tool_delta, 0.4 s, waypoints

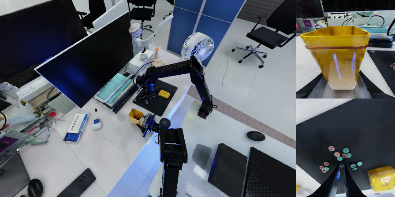R 15 719 452, 1 100 -2, 77 0 64, 10. L -58 697 255, -89 15 44, 44 0 90, 58. Camera 735, 0 85 52, 100 0 0

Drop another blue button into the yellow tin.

R498497465499499500491 L494501500498499503460
